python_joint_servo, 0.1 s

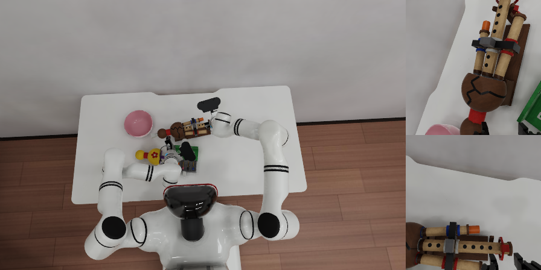R joints 87 83 -172 -72 -96 -46 239, 459 -103 152, 34 3 -94, 25 -97 6, 29. L joints -61 -104 163 99 -17 -87 -41, 380 106 114, 63 9 -77, -71 -33 -62, 49. Camera 42 -31 1300, 30 -2 -95, -6 -100 0
right.servo_j([1.515, 1.444, -2.999, -1.248, -1.679, -0.794, 4.166])
right.gripper.move(0.029)
left.servo_j([-1.057, -1.811, 2.849, 1.722, -0.294, -1.518, -0.714])
left.gripper.move(0.049)

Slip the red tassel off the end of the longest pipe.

right.servo_j([1.466, 1.481, -2.880, -1.208, -1.772, -0.907, 4.211])
left.servo_j([-1.085, -1.808, 2.872, 1.692, -0.293, -1.507, -0.667])
